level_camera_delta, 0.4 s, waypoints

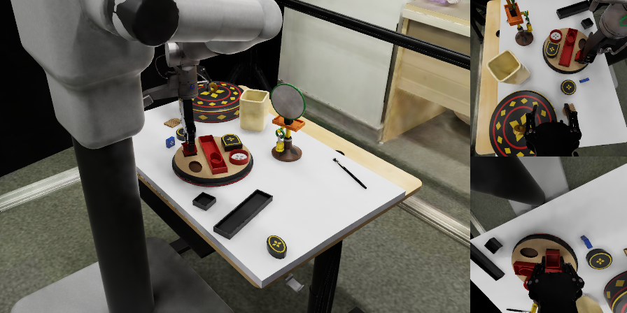R -126 732 1169, 4 99 -15, -25 16 95, 36. L -117 674 1387, 29 85 -44, -83 0 -55, 70. Camera 783, 0 55 83, 100 0 0

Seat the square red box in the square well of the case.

R493502502500500500464 L500500500500500500501
